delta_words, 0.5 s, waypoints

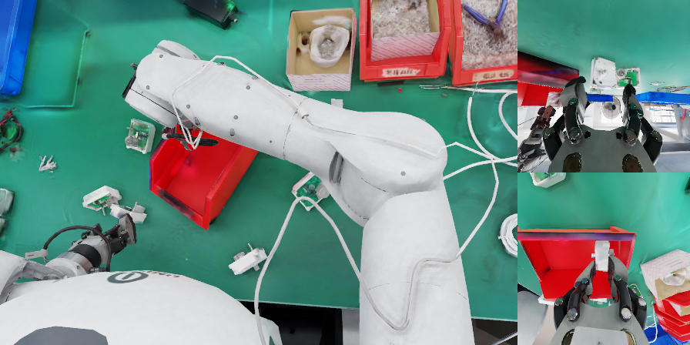R -281 726 289, -16 97 19, 52 -8 85, 21. L -488 774 81, -5 83 56, -99 1 -11, 63. Camera 850, -22 95 22, 97 23 0

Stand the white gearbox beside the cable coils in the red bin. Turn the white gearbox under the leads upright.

R right 1 down 49 near 2 tipaway 0 close 21 L right 2 up 19 away 7 tipnear 14 ccw 15 close 23
